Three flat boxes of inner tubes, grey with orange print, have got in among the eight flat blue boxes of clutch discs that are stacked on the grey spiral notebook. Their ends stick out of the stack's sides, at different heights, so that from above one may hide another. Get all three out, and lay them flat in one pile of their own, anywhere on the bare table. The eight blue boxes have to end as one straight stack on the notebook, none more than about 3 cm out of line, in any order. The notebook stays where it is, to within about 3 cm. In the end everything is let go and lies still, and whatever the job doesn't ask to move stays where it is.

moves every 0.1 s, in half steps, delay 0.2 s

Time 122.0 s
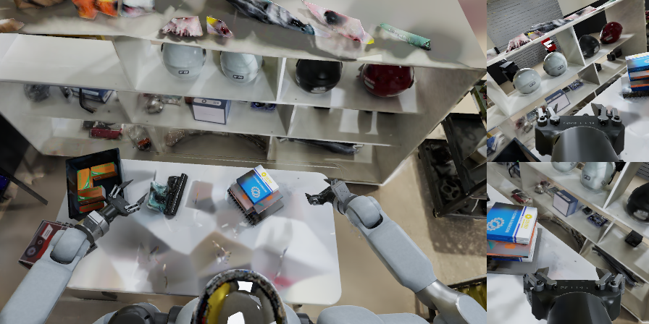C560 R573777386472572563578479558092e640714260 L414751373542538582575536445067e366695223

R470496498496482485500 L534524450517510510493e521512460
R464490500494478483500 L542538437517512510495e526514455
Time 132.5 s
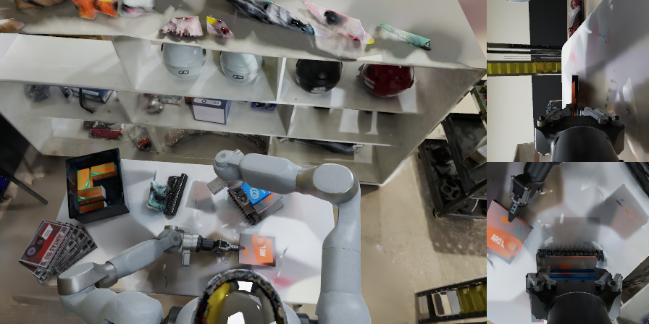C560 R501791379511599508440500580086e567680338 L510813332598521496479598499007e383743283

L498504500
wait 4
L498502500500500502516
L498504500500500502516
L496508500501502512513
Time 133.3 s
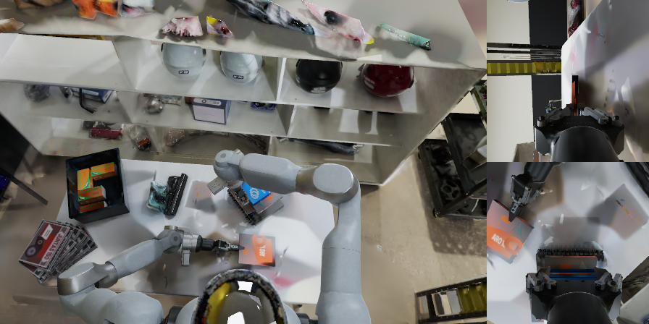C560 R501791379511599508440500580086e567680338 L510813332597522496478598499008e383743283

L492514499502502520500e482468518
L465502504502500516500e472456517
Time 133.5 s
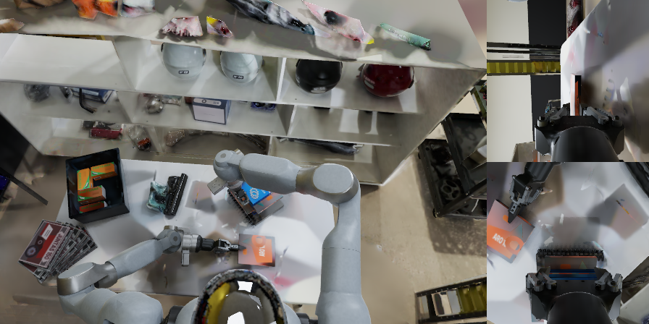C560 R501791379511599508440500580086e567680338 L509814332597524496476597499019e382742283

L441502501501502510500
L436490516502494502506
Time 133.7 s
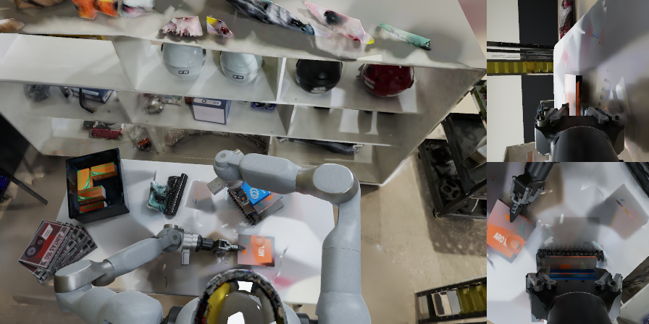C560 R501791379511599508440500580086e567680338 L508815332595530496470595499022e380739284

L448470534503486494506
L469450555503474488507
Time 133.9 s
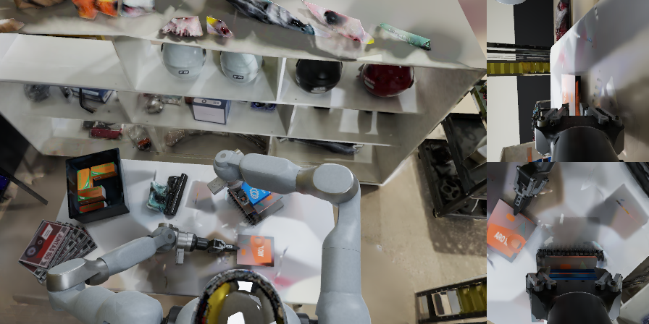C560 R501791378511599508440500580086e567680338 L501815333594533496467595499022e377735284

L491442559504468484505
L501454561504466482500
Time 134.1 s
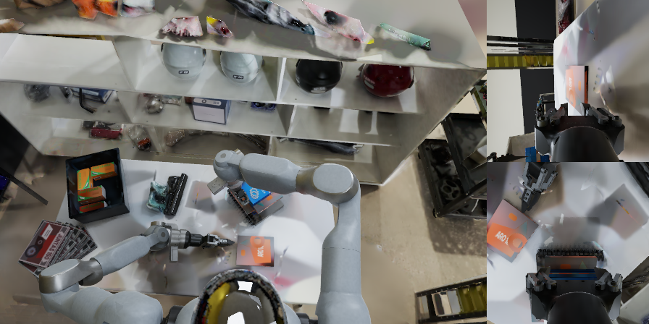C560 R501791378511599508440500580086e567680338 L497810339595530504470596499027e375732283

L499476560504468482500
L498496530501480490500
